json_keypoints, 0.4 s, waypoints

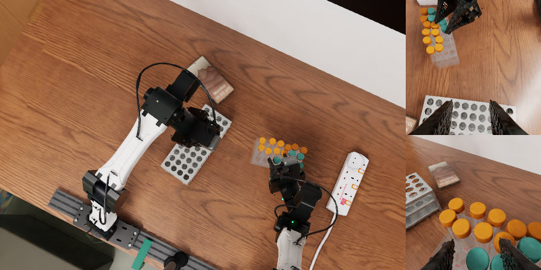R 408 -135 138, 69 61 -40, 65 -76 -3, 38. L 343 64 286, -5 -67 -74, -100 5 2, 32. Camera 159 -11 1470, 16 8 -98, 44 -90 0
{"right": {"points": [325.8, -207.7, 185.5, 389.5, -112.9, 138.4, 427.4, -157.2, 136.9]}, "left": {"points": [349.1, 145.0, 374.6, 317.2, 65.8, 286.3, 369.5, 63.1, 285.4]}}

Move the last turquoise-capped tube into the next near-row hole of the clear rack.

{"right": {"points": [298.3, -230.5, 225.8, 362.4, -135.8, 179.2, 400.4, -180.2, 177.9]}, "left": {"points": [349.1, 145.0, 374.6, 317.4, 65.6, 286.4, 369.2, 62.9, 285.5]}}
